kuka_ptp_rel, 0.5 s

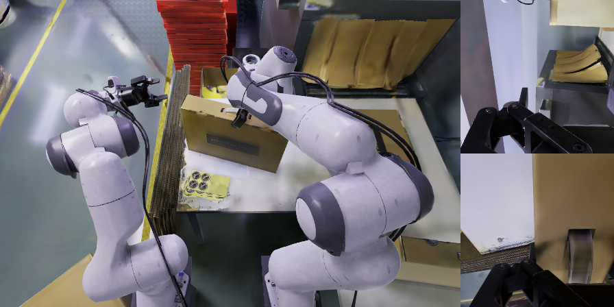R joints 7 -6 8 -129 24 133 -74, 516 -38 284, 10 33 -94, -95 30 0, 72. L joints 19 50 10 -84 -92 65 40, 669 247 274, 14 -97 17, 0 -18 -98, 87. Camera -101 16 1100, 50 -3 -87, -2 -100 2

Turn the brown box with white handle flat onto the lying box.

R: PTP_REL {A1 -0.92, A2 -4.46, A3 0.51, A4 4.37, A5 -2.79, A6 -6.75, A7 9.12}
R: GRIP(31.8)
L: PTP_REL {A1 0.00, A2 0.00, A3 0.00, A4 0.05, A5 0.09, A6 0.00, A7 0.01}
